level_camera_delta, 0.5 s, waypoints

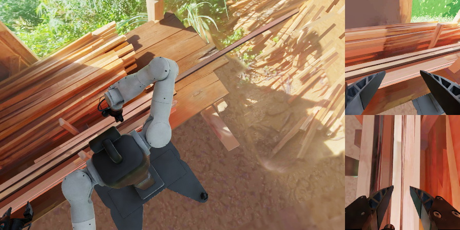R -336 1400 461, -21 96 -17, -59 1 81, 38. L -748 1293 -36, -25 58 77, 95 1 30, 80. Camera 1563, 0 95 32, 100 0 0

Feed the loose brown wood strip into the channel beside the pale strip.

R655503637505503495501 L500500500
